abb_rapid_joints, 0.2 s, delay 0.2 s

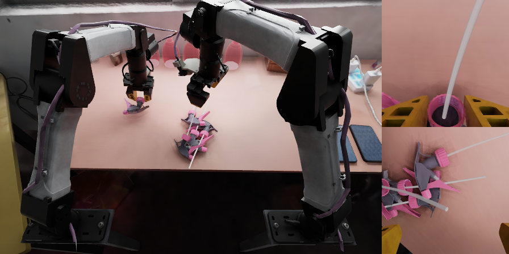R joints 36 127 124 -84 1 -24, 355 -54 140, 4 1 -100, 87 -50 3, 90. L joints -19 137 118 -76 -6 -20, 425 184 48, -4 12 -99, 1 -99 -13, 31. Camera -80 -6 558, 59 0 -81, 0 -100 0
T_ROB_R: MoveAbsJ [36.2,127.4,123.7,-84.0,1.0,-23.8], vmax, fine, tool0;
T_ROB_R: g_MoveTo 90.1;
T_ROB_L: MoveAbsJ [-18.5,136.8,117.8,-75.9,-6.1,-19.6], vmax, fine, tool0;
T_ROB_L: g_MoveTo 30.8;

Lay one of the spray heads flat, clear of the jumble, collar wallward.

T_ROB_R: MoveAbsJ [36.3,127.8,123.7,-84.3,0.9,-23.9], vmax, fine, tool0;
T_ROB_R: g_MoveTo 89.2;
T_ROB_L: MoveAbsJ [-18.4,138.4,115.0,-74.5,-7.6,-20.9], vmax, fine, tool0;
T_ROB_L: g_MoveTo 0.0;
